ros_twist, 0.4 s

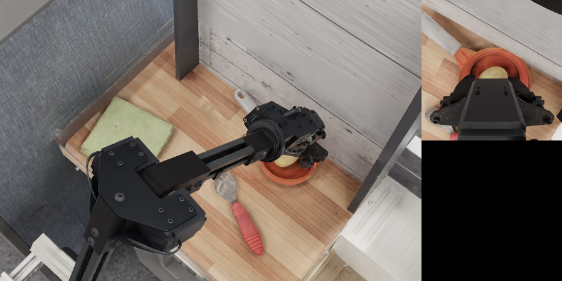R 384 -28 23, 17 12 -98, 50 -87 -2, 44. Camera 41 -188 837, 32 29 -90, 66 -75 0

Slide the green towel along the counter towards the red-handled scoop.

twist: {linear: {x: -0.016, y: 0.009, z: 0.070}, angular: {x: 0.02, y: 0.04, z: -0.01}}
gripper: {position: 0.043}
